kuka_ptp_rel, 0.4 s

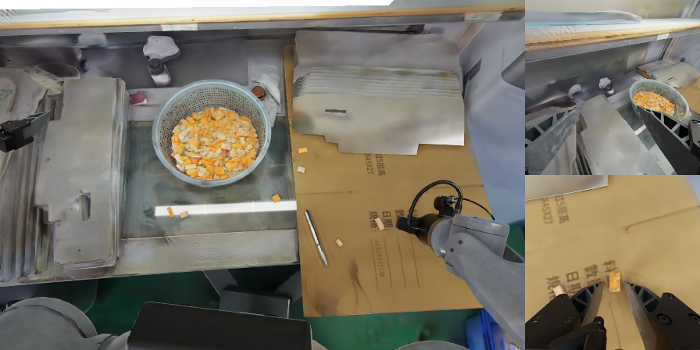R joints 43 15 -81 -120 100 32 -38, 292 -355 20, 34 -4 -94, -11 -99 0, 29. L joints 152 -36 -161 -118 -57 41 -37, 357 407 294, 77 -30 -57, -36 -93 0, 83. Camera 95 -22 824, 33 4 -94, 11 -99 0

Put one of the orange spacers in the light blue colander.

R: PTP_REL {A1 1.81, A2 -1.37, A3 -2.91, A4 0.78, A5 0.12, A6 -1.19, A7 0.68}
R: GRIP(7.2)
